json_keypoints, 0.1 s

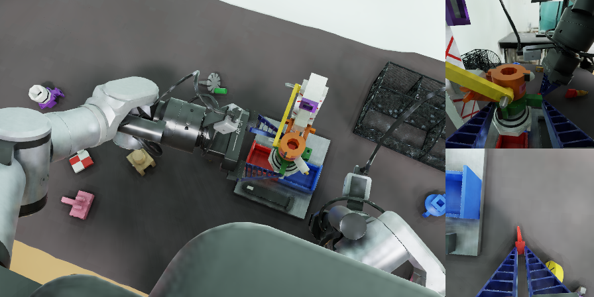R 328 -139 14, 36 5 -93, 13 -99 0, 13. L 387 10 121, 10 -99 -10, -99 -10 1, 70. Camera 114 21 892, 30 12 -95, 36 -93 0
{"right": {"points": [284.2, -144.9, 125.3, 325.8, -122.5, 13.7, 330.1, -155.4, 13.6]}, "left": {"points": [374.3, 128.8, 133.2, 342.0, 5.4, 121.4, 431.2, 14.7, 120.5]}}

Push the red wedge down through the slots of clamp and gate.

{"right": {"points": [283.8, -143.9, 131.5, 325.9, -126.2, 19.9, 329.0, -149.9, 19.8]}, "left": {"points": [374.2, 128.9, 133.3, 344.8, 5.8, 121.5, 428.3, 14.5, 120.7]}}
